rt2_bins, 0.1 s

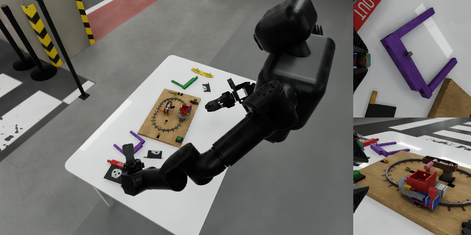R 308 -65 143, 72 51 -48, -34 -34 -87, 29. L 510 387 47, 45 -48 -75, -72 -69 1, 19. Camera 49 745 1082, 31 -55 -78, -87 -50 0

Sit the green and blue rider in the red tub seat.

0 128 128 128 128 128 128 179 128 128 128 128 128 128 255
